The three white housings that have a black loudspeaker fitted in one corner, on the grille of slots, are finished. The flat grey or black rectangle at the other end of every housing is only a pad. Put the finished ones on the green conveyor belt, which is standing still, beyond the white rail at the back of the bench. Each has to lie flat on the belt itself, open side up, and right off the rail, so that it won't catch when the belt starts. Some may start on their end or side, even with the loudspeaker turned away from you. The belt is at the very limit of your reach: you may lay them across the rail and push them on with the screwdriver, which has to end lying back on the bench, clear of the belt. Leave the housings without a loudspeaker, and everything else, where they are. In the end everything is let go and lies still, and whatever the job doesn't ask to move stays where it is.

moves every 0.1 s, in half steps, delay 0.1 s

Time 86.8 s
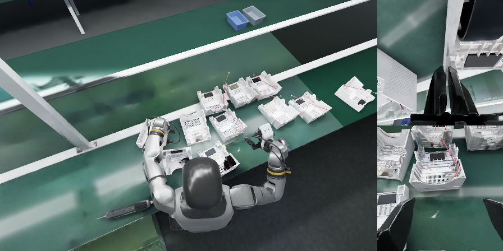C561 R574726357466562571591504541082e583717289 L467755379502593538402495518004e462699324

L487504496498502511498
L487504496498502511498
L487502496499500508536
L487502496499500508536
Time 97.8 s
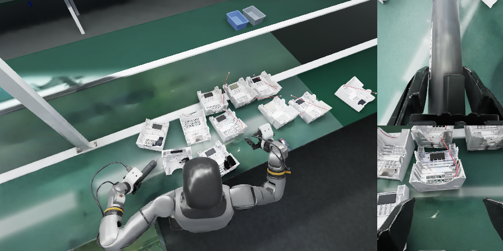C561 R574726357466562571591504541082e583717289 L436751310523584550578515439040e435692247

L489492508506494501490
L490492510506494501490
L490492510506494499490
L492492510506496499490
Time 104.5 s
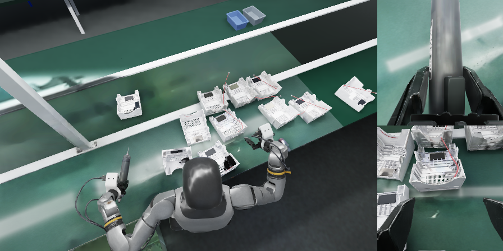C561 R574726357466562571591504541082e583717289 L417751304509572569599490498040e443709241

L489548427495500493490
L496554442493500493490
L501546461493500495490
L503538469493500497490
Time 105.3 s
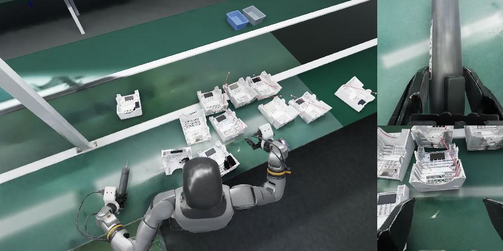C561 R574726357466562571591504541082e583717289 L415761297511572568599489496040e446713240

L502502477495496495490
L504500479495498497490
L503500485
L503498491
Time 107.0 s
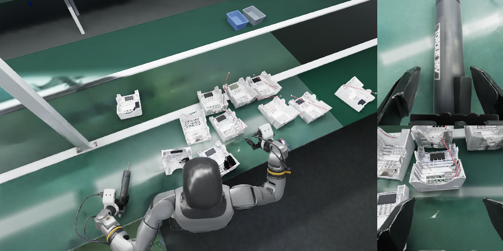C561 R574726357466562571591504541082e583717289 L415760294511573567599487498061e447710238

L505390483503508504500
L533394500509532515500
L561410522515556526500
L579436535516574534500
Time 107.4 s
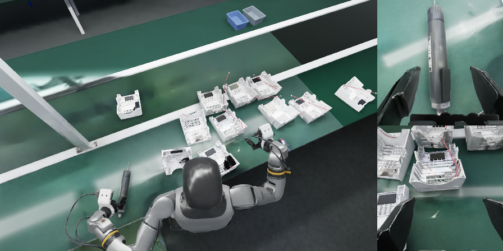C561 R574726357466562571591504541082e583717289 L419744291516573567599491486061e448701234

L581454534513578536500
L579466533511578537500
L579470531509578537500
L576472527509576537496
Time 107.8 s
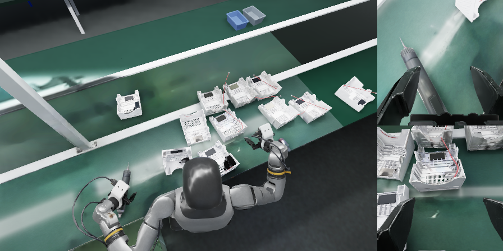C561 R574726357466562571591504541082e583717289 L434735298532572561581513442061e448699233

L574472525511576537500
L569474524511576537500
L567476524513576536500
L563478523513576536500
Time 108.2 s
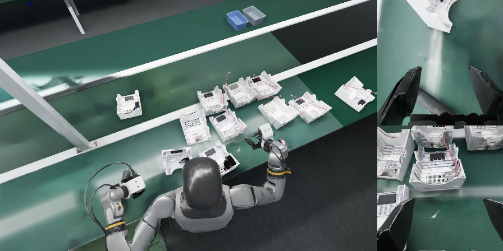C561 R574726357466562571591504541082e583717289 L448730303542577548539532414058e444697237

L561480524515574536500e459470544
L555482523515572536495e460464550
L553482523517572536495
L548482528521570537500
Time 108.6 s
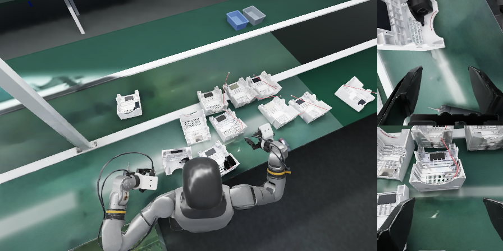C561 R574726357466562571591504541082e583717289 L460726306544584532487541410055e436692246

L541486527521570539500
L534490529522566541500
L528492532520564543500
L519494535520562545500
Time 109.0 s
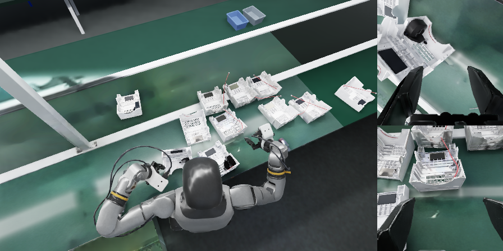C561 R574726357466562571591504541082e583717289 L468724310535591523438541433054e430688260

L511494539519562547500
L496496545517554550500
L489498551517550552500
L479498553515540550500
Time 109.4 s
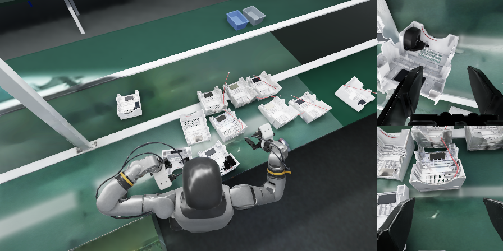C561 R574726357466562571591504541082e583717289 L472725315516597520408522468054e430682276

L473498552512534547500
L476496537509516529500
L482494522506502513500
L488496510503494504500
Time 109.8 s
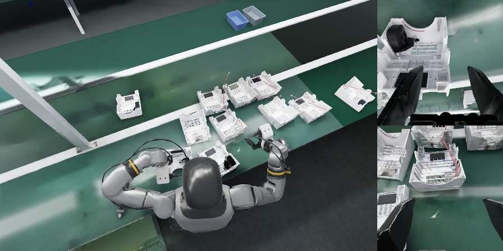C561 R574726357466562571591504541082e583717289 L469725321498597524400500490054e433679286

L492496510
L494496509
L494496509
L495496507
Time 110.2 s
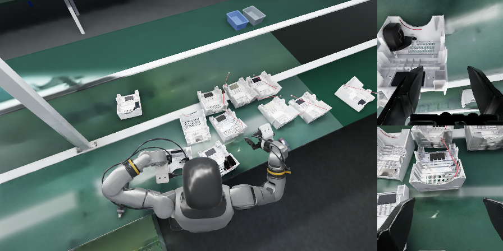C561 R574726357466562571591504541082e583717289 L469725322497597524401499489054e433679286

L496498503
hold
hold
hold
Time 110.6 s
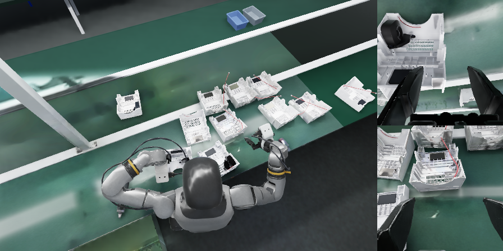C561 R574726357466562571591504541082e583717289 L468725322496597525401500487054e433679286

hold
L501514508
L503528516
L502546522502500500493
L500552524502500500493
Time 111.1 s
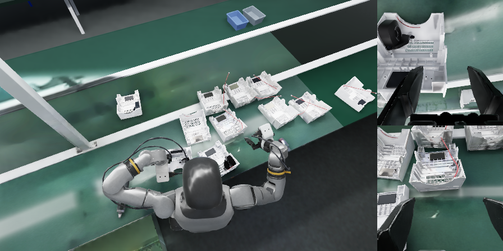C561 R574726357466562571591504541082e583717289 L468728324496597524401499488053e433679287

L500550520502500500489
L499544516502500500492
L498536513502500500490
L498532513502500500493
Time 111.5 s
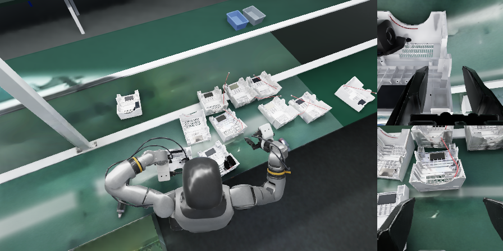C561 R574726357466562571591504541082e583717289 L468737327496597524401499487040e434680291

L499518508502500500462
L501508504502500500465
L500502500500500500480
L500502500500500500482
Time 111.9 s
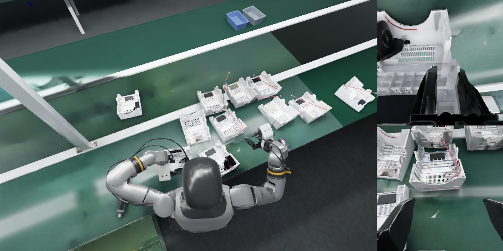C561 R574726357466562571591504541082e583717289 L469740328497597525401500488019e434681292

L500502498500500500482
L500500498500500500482
L500466498
L500430498
L504438499
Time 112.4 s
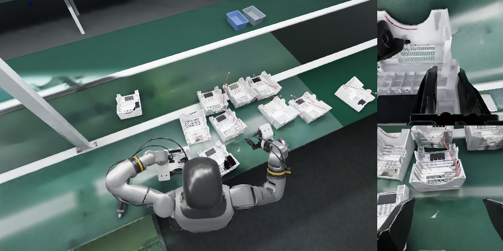C561 R574726357466562571591504541082e583717289 L467737328495597525401498487019e434681292

L508468501
L506492499
L507494503
L507494503
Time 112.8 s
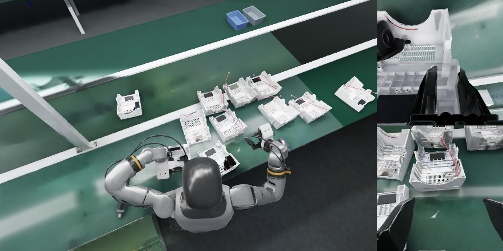C561 R574726357466562571591504541082e583717289 L467732328495597524401498487019e434679290

L507494503
L504494501
L502496502
hold
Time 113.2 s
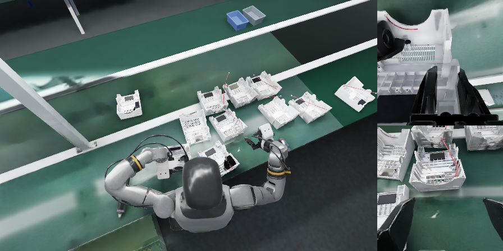C561 R574726357466562571591504541082e583717289 L468731328496597525401499488019e434679290

hold
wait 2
L495498497504486491490
L489494494509470484490
L479490487515450469490
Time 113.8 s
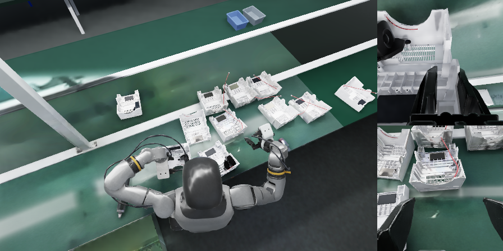C561 R574726357466562571591504541082e583717289 L467731328498596527402502483019e433680287

L477488484519440460490
L474486482521436449490
L478488482522440443490
L481490485521446437490
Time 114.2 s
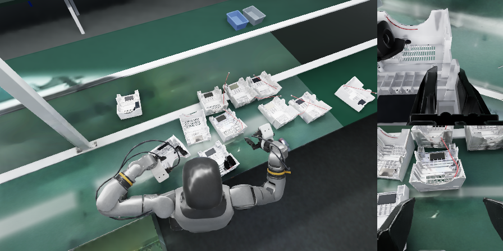C561 R574726357466562571591504541082e583717289 L462728326510591541419531450019e429684271

L483494487519450436490
L487496494518456432490
L490498500517460428490
L492502512517462424490
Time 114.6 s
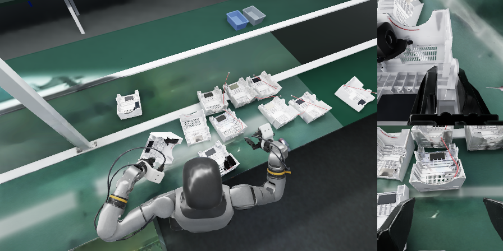C561 R574726357466562571591504541082e583717289 L458725325527575560458565437019e432690254

L493502519516464420490
L497508531513466416490
L499512541511468415490
L506520556507470413490
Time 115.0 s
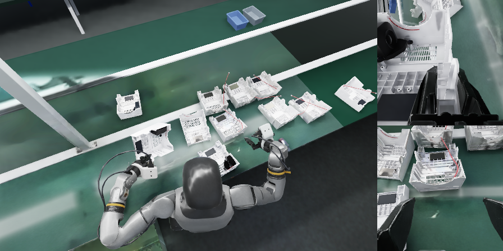C561 R574726357466562571591504541082e583717289 L455724331541550576509581442019e433696251

L512524567503470414490e480538556
L517536584497472413490e478544581
L521550596489472415490
L529572606476476421490
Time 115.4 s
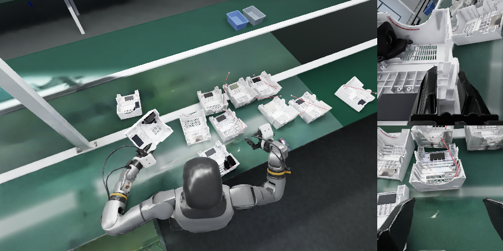C561 R574726357466562571591504541082e583717289 L456723347546520587557568454019e430705262

L534588612466478425490
L543598616458482438490
L548598617457488451490
L545588614457490465490
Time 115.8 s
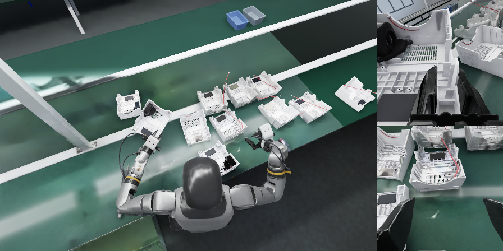C561 R574726357466562571591504541082e583717289 L462734370539512591587528459019e435721282

L540582609459490473490
L528574576469492485490
L517568548478496492490
L506550519492500499490
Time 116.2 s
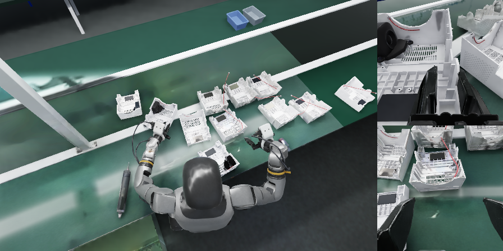C561 R574726357466562571591504541082e583717289 L468748388536526590593501462019e447727301

L506528509
L508516501501504504490
L509512496499504504490
L511510494496506503490
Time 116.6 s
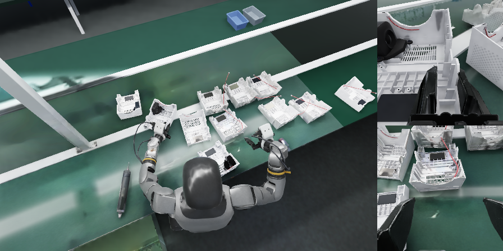C561 R574726357466562571591504541082e583717289 L468752391535525590593501464019e451727304

L511510494496506503490
L511510494496504503490
L511510494496504503490
L511508494496504503490
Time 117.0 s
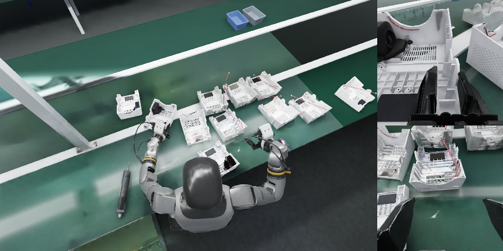C561 R574726357466562571591504541081e583717289 L468752391535526590593501464019e451727304

L509506494
L509506496
L506504497
L506504499
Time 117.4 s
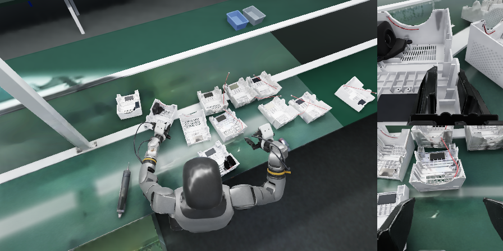C561 R574726357466562571591504541081e583717289 L468753390535527590593502463019e451727304

L504502499
hold
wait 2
L500500500500500500520
L500500500500500500520
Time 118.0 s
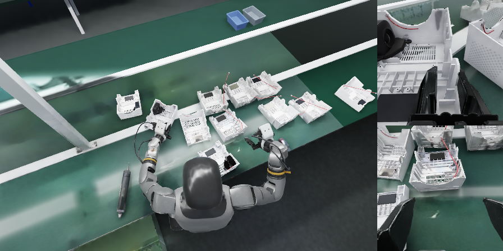C561 R574726357466562571591504541081e583717289 L469754390536528589593501462020e451727304

L496494503502498500515
L492478510508498501500
L489462498508498501500
L487450484506500501500
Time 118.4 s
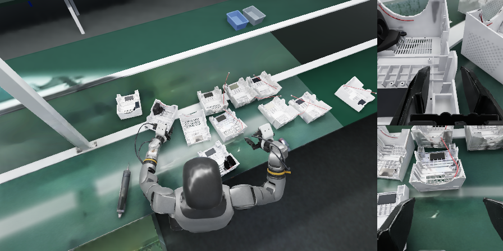C561 R574726357466562571591504541081e583717289 L470755389537530588592501461037e450727303

L505436450502514512500
L528428428498526523500
L561444422494544536500
L585470428493556542500
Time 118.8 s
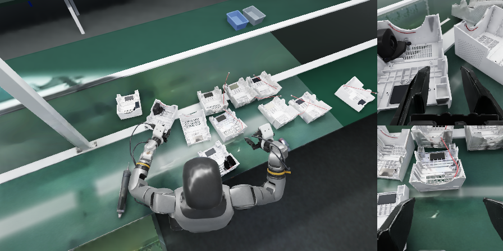C561 R574726357466562571591504541081e583717289 L470745380541533585588511453037e441724297

L588496433490562548507
L580506435491564550507
L570510439491566550507
L562512438489566551500
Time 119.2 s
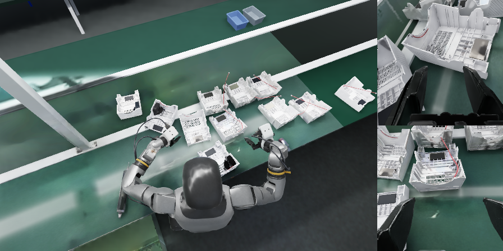C561 R574726357466562571591504541081e583717289 L486742369559550563557528423044e438716299

L556512441489564551505
L551514442490564548500
L545514447490564546500
L544512449490566546500
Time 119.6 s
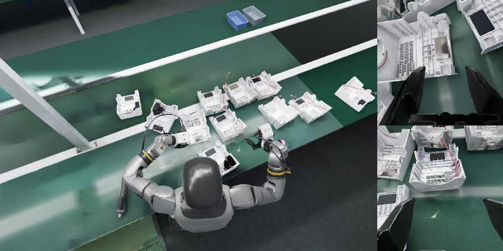C561 R574726357466562571591504541081e583717289 L498742358563570533511534407049e440709307

L539510454490566546500
L533510457490566546500
L529508460492566544500
L528506464491566542500
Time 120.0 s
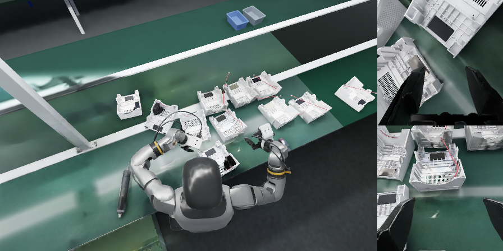C561 R574726357466562571591504541081e583717289 L507742348549587503461525411049e449703317

L523506469493564538500
L522504474492562536500
L516500479493556532500
L515498483495550527500
